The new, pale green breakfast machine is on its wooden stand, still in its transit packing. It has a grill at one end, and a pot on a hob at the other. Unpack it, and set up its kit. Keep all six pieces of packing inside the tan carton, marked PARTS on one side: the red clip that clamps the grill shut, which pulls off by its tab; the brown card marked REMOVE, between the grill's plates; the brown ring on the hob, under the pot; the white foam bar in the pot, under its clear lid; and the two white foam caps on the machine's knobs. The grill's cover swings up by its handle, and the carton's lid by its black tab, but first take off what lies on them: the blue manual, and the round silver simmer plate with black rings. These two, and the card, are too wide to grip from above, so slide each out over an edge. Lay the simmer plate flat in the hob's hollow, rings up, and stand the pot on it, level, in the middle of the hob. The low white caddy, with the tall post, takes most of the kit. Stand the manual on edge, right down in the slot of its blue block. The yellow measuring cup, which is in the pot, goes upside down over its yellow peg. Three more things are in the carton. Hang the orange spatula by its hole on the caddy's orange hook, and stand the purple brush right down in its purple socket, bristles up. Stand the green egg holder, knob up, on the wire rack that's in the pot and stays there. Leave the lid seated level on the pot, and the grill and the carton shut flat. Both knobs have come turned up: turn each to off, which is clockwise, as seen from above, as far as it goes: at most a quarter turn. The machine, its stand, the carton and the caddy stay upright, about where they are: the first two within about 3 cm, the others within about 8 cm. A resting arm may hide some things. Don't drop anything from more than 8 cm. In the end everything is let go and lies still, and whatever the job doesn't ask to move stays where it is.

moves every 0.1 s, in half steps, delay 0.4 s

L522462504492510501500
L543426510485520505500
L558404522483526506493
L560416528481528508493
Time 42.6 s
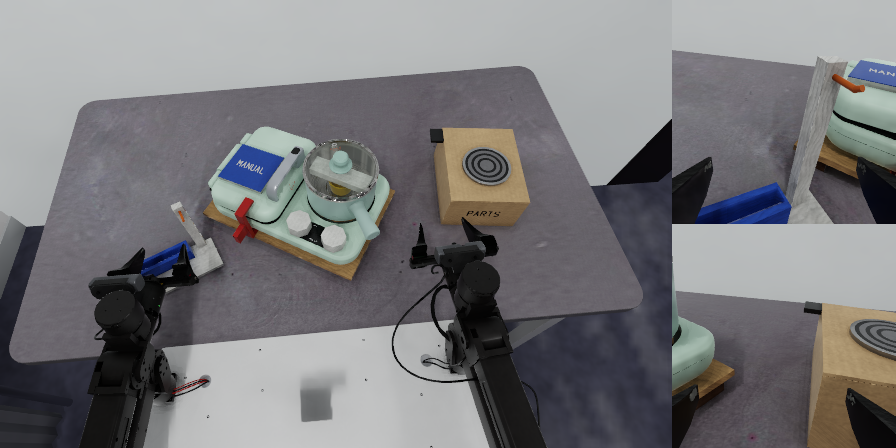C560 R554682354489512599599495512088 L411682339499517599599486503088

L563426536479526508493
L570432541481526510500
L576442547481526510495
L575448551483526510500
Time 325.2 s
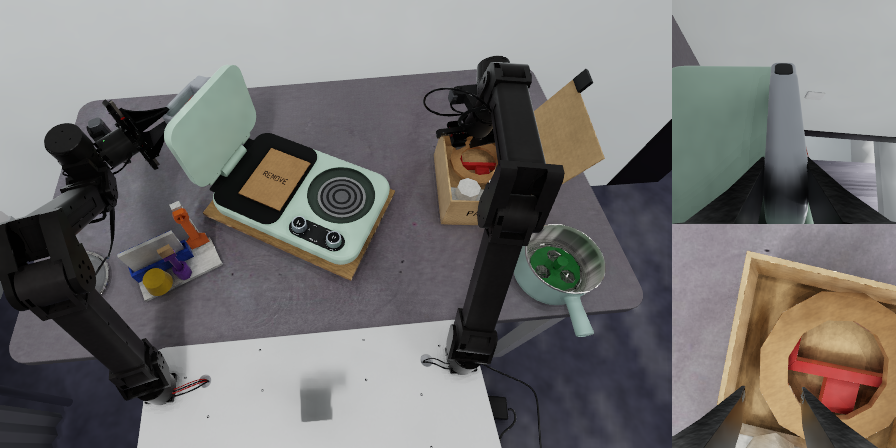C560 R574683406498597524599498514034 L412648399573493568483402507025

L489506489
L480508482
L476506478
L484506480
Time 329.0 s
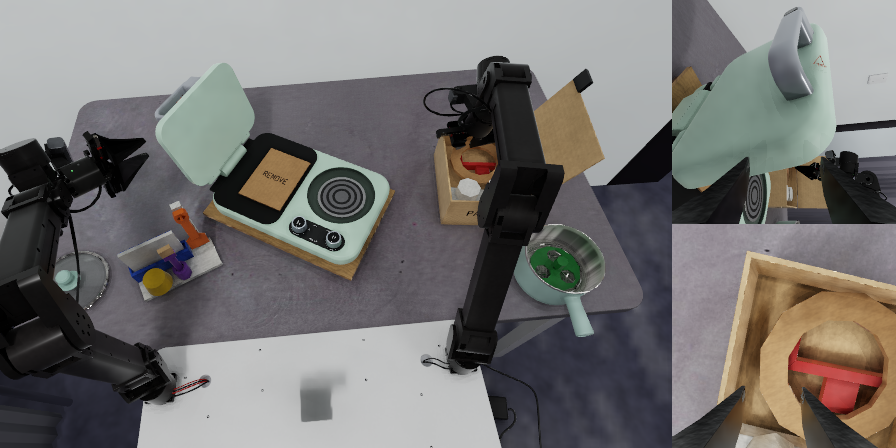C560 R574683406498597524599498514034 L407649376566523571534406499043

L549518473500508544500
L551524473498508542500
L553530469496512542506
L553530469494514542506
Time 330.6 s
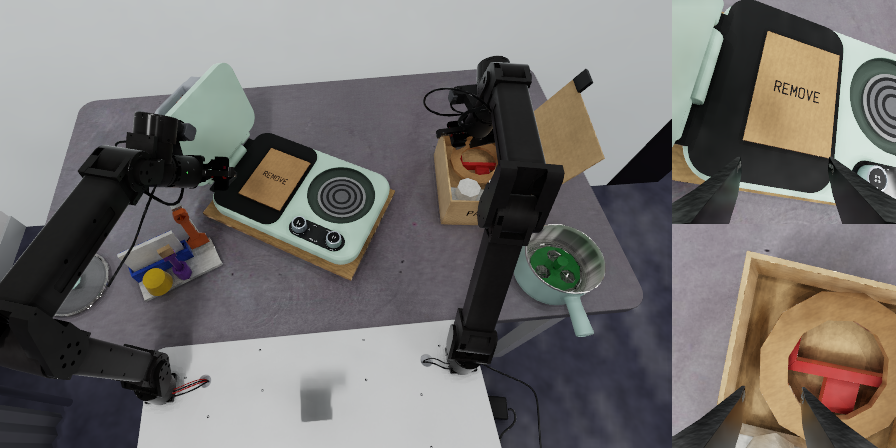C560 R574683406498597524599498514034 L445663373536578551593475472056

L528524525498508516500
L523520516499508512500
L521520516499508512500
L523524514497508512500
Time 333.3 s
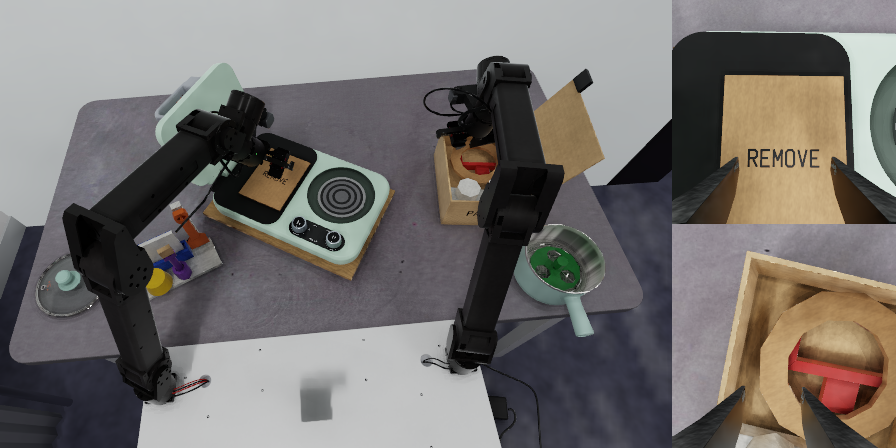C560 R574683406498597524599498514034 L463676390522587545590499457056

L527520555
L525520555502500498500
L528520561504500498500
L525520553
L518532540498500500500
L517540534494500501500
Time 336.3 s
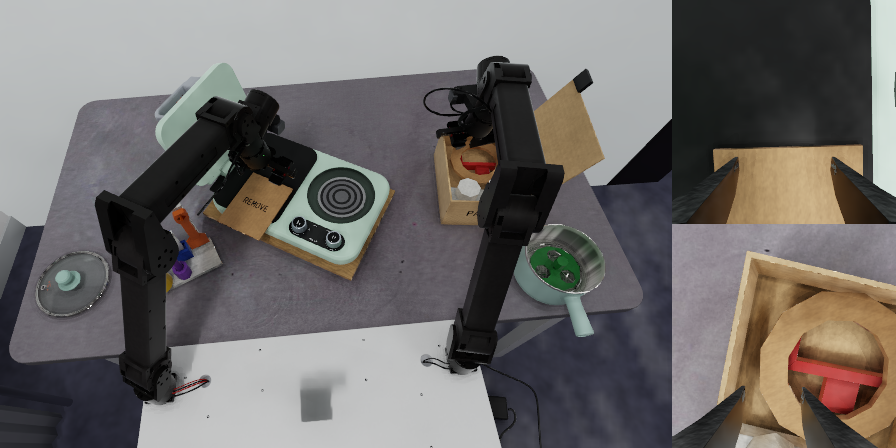C560 R574683406498597524599498514034 L459684383507595530584511446056

L485492472531530515494
L485490472529530515500
L487490471529532515500
L487490471529532513500
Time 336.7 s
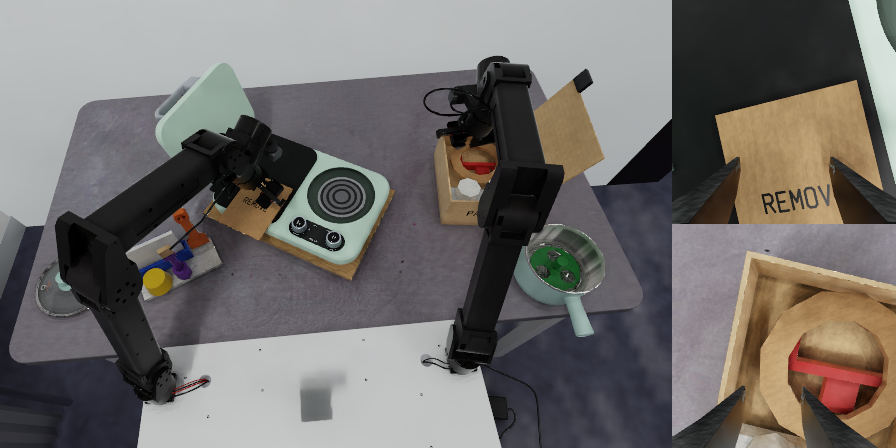C560 R574683406498597524599498514034 L456684376506590543571527435052

L487490471531532513495
L487488471531530515495
L487486469531532515495
L487488469529532515500
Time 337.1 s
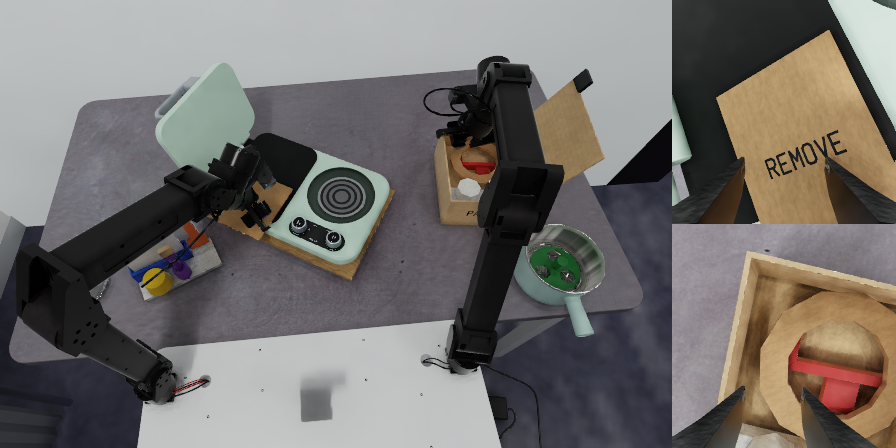C560 R574683406498597524599498514034 L452683368507582556554544428049

L487488469529532513500
L489488469529532513500
L489488467529532513495
L489488469529532513495
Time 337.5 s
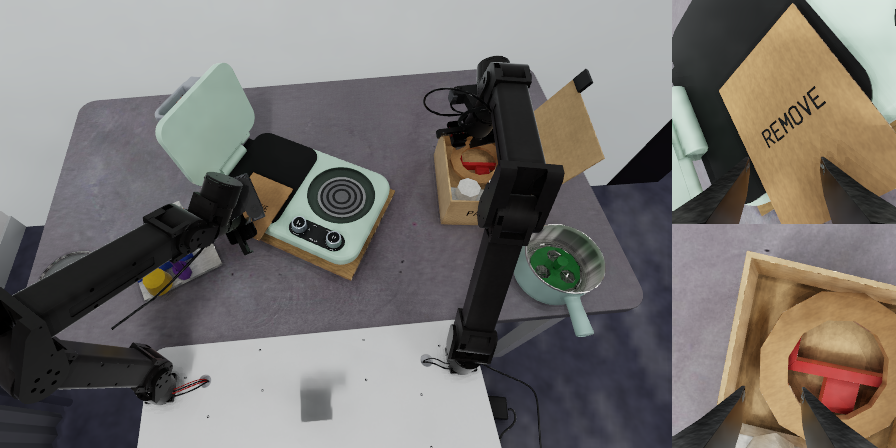C560 R574683406498597524599498514034 L448683361512572569534562429042

L491496471529532515495
L493500473529534513500
L496510478529534513500
L501516486527532513500
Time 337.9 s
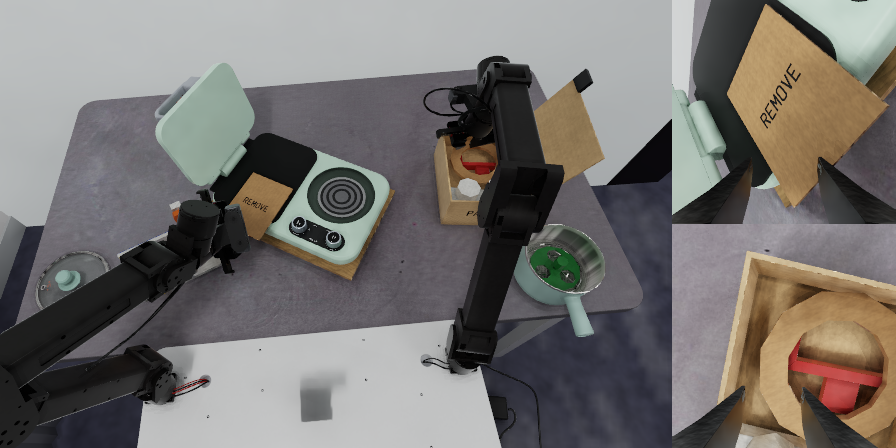C560 R574683406498597524599498514034 L444682354519561577513576437038

L505508492519522508500
L506504499518516504500
L506506501514514501500
L506510501512512501500
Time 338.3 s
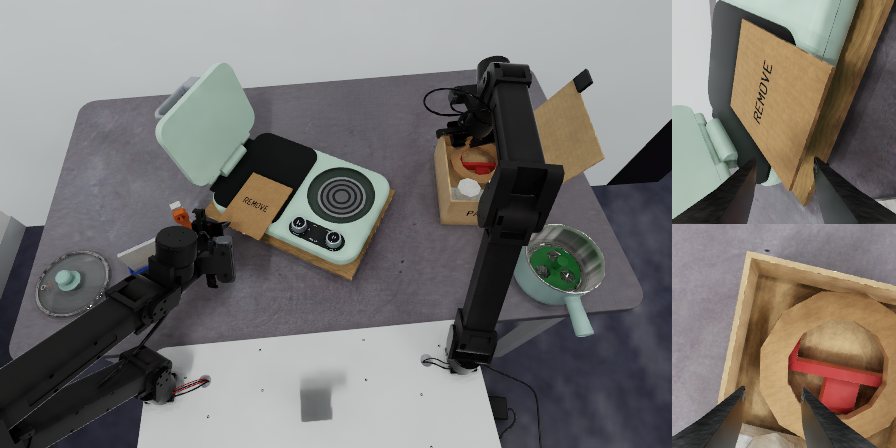C560 R574683406498597524599498514034 L442686349530551581494585448035

L506506503510510501500
L504506500510510501500
L504506500510510501500
L506508501508510501500
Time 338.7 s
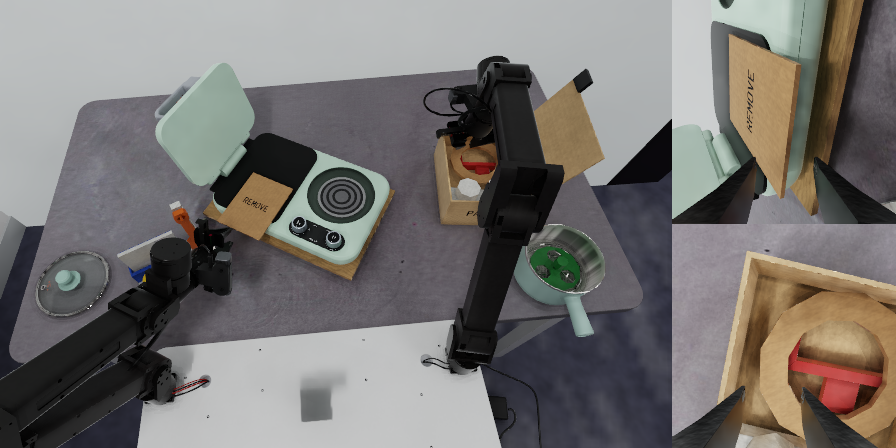C560 R574683406498597524599498514034 L442689349535546582486589456035

L506502501506508499500
L504496500504504498500
L504494500
L502496498
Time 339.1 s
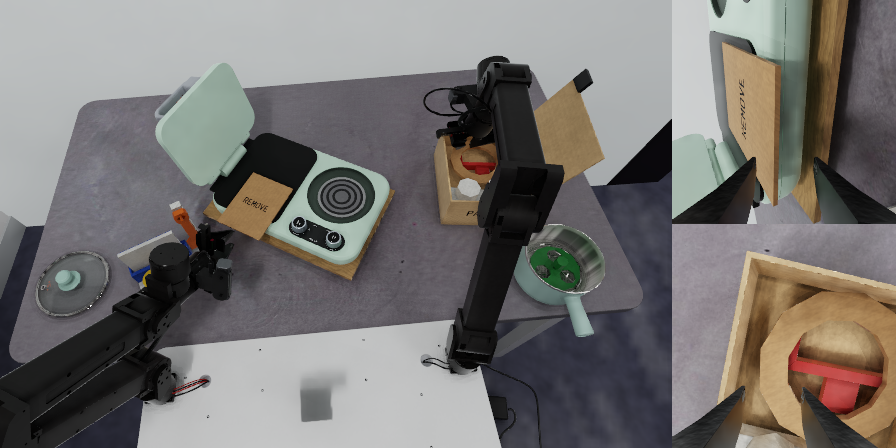C560 R574683406498597524599498514034 L442692349538543582482590461035

L502496498
L502496498
hold
hold
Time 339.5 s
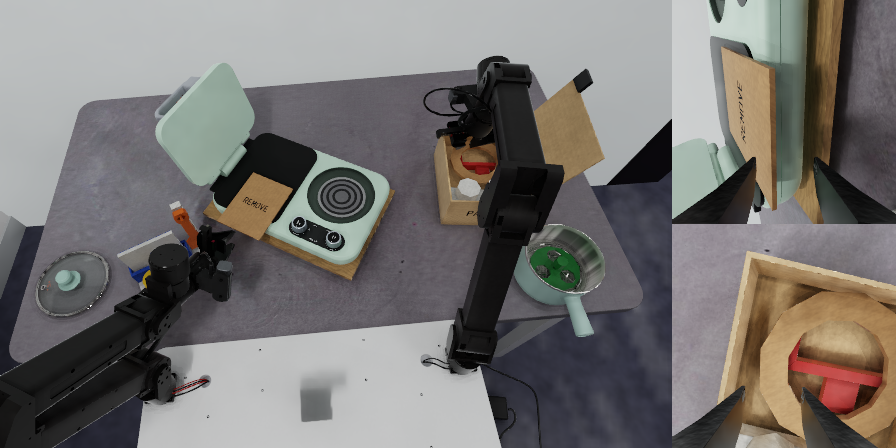C560 R574683406498597524599498514034 L442692349538542582481591462035

L510500521
L520504546
L523496552
L521488548504500496500
L515486528504500496465
L507488511502500496465
L502478502500500498480
L500478496496500500490
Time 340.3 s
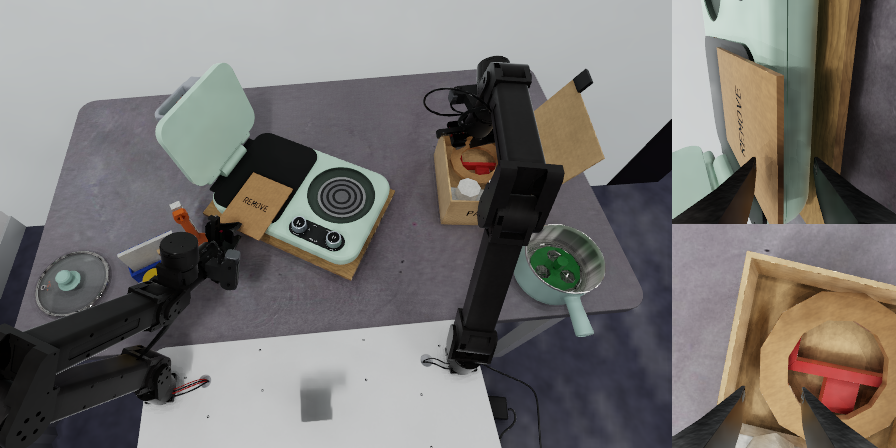C560 R574683406498597524599498514034 L446693357538543582481590461035

L497484490490500501493
L497484488488500503495
L497456492490500503495
L499428494492500501500
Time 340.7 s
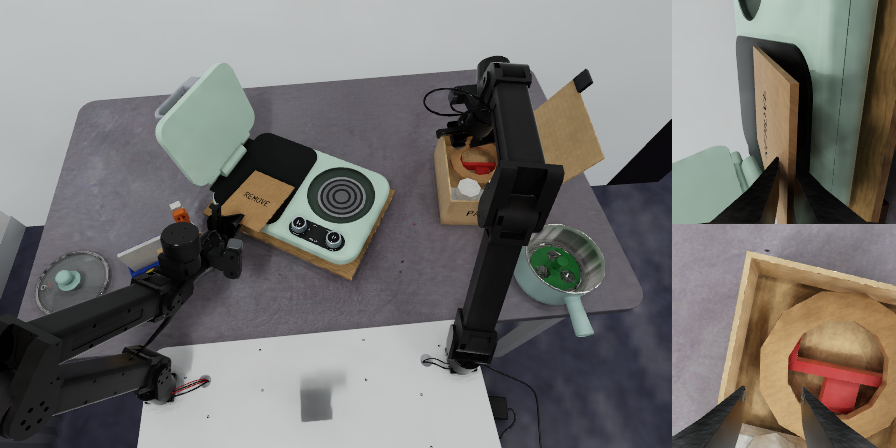C560 R574683406498597524599498514034 L447685360540536584483593468006

L499454494494500501497
L499488494
L498508496
hold
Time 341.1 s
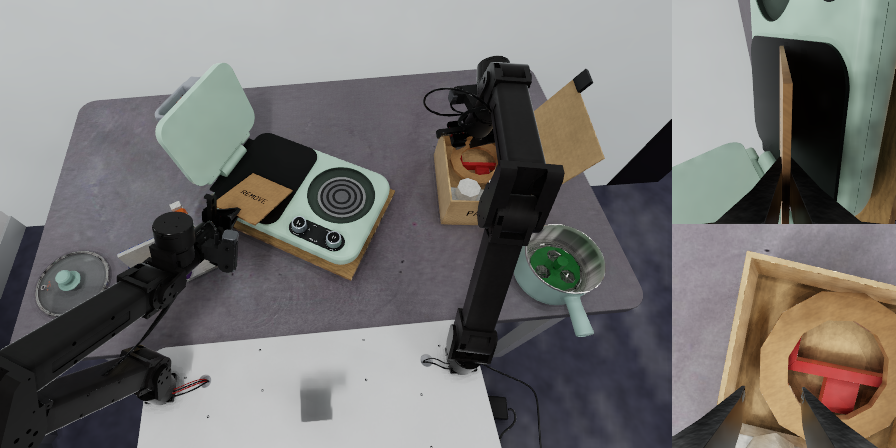C560 R574683406498597524599498514034 L447676359539540583482591464004

hold
hold
R487492491508492499500 L524478498501504494497
R474486481515484495500 L546460498501510488497
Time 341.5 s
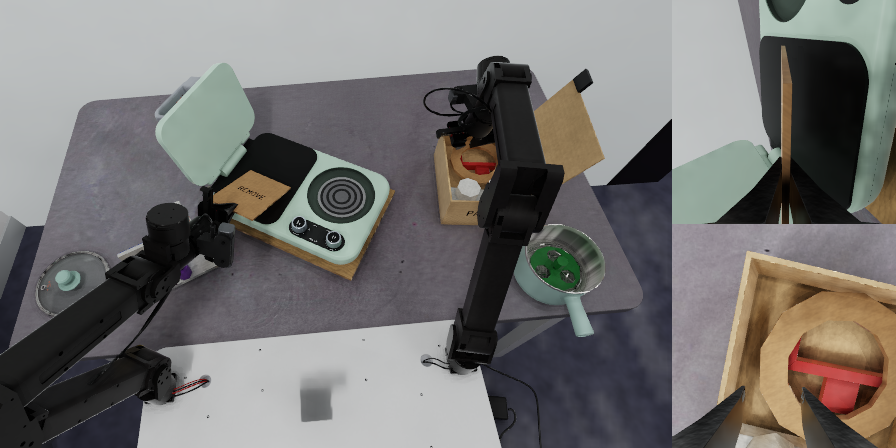C560 R574683406498597524599498514034 L447674359539542582481591463004

R467476483521478494500 L556448499502512484497
R469474487523478494500 L557450497500514484497
R469478485523478494500 L561450496500514484497
R467478485523478494500 L558452498499514486497
R467476485523478494500 L558450498499514486497
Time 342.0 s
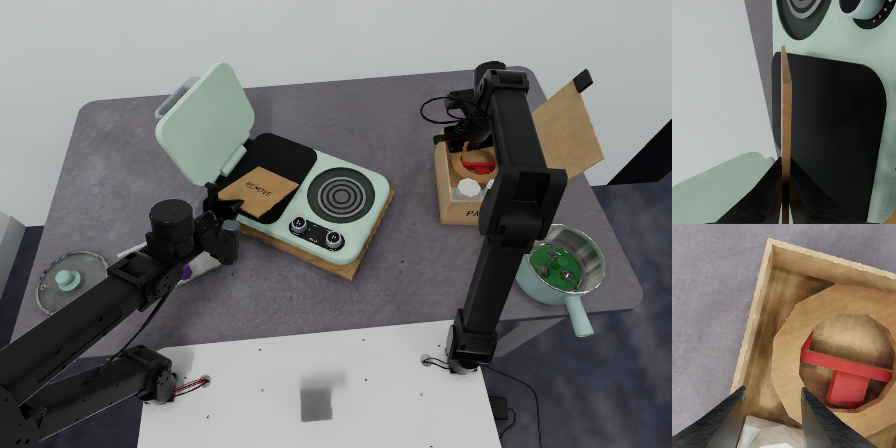C560 R569681402498595531597495522034 L455667359546538580484592465004

R467476485523478494500 L558448498498514484497
R467476485523478494500 L559450496498514484497
R465474485523478494500 L559452496500514484497
R465474485523478494500 L559450496500516484497
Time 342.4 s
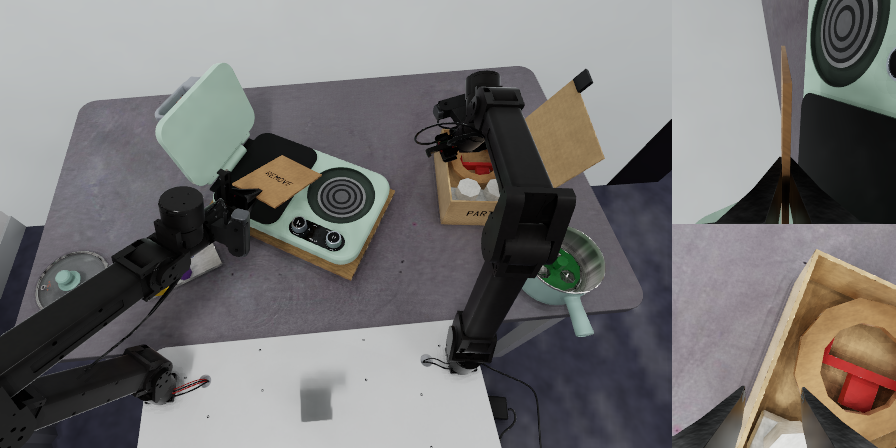C560 R564679398497591541594489532034 L464659358555534576488593466004

R465476485523478494500 L557448497500516484497
R460472480525474492500 L536464497499510490497
R454468476529470491500 L514486497499504494497
R450464473533468491500 L502498498
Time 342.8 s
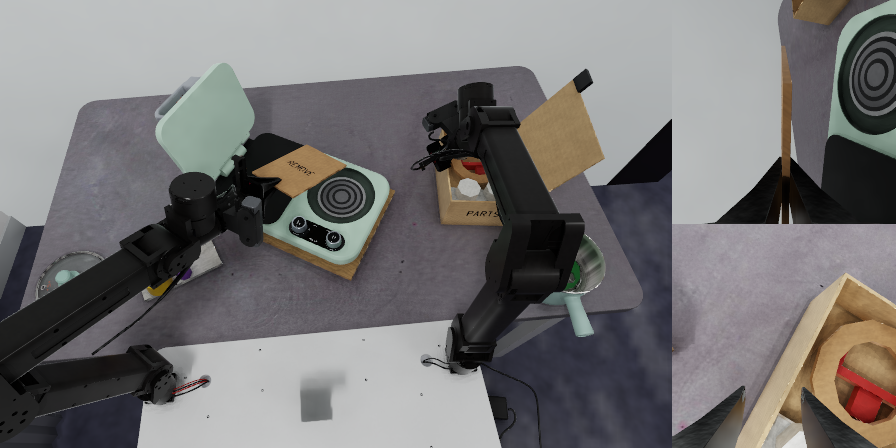C560 R558675393494586551588480543034 L475650358564529571493594467004

R450464473533468491500
R451464471533468491500
R451462471533468491500
R449462471531468491500
